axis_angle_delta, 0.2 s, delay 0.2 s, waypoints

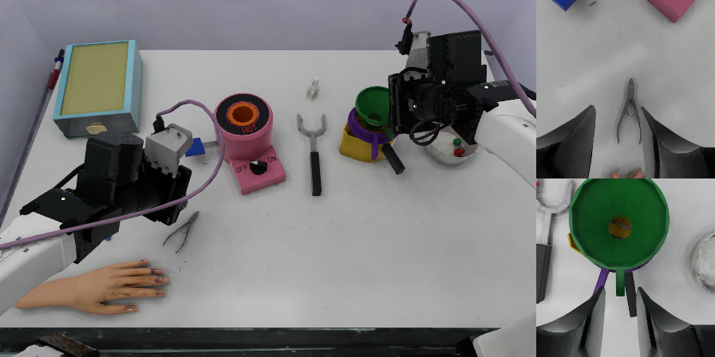R 423 -230 160, 68 12 -72, 18 -98 1, 25. L 294 180 104, 63 -35 -70, -49 -87 -1, 38. Camera -35 16 727, 51 -1 -86, -1 -100 1

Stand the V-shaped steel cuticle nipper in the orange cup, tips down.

right position: -0.1 0.0 0.9; rotation: 0.14 -0.77 0.63 1.2; gripper: 2.7
left position: 0.2 -1.2 -1.3; rotation: 0.10 0.85 -0.51 0.8; gripper: 3.7
